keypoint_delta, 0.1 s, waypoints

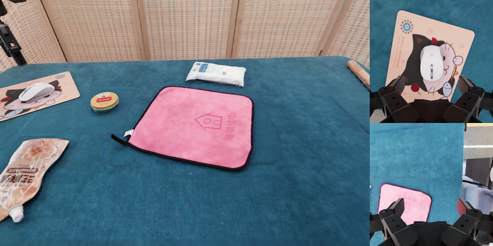R 234 24 226, -1 100 3, -2 3 -100, 85. L -470 230 526, 0 100 0, 75 0 -66, 85. Camera 353, -1 67 74, 100 2 0

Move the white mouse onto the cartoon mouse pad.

done
